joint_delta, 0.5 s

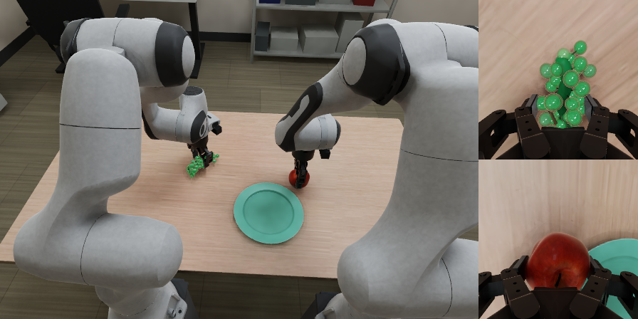R joints 6 35 5 -126 -2 150 57, 475 -150 50, -20 -1 -98, -98 -1 20, 68. L joints -1 41 -1 -122 4 164 -10, 548 224 31, 1 0 -100, -65 -76 -1, 56. Camera -173 22 880, 65 4 -75, 8 -100 1

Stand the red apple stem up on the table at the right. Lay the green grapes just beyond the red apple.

R469310517213519600474460 L548411458449542454679460
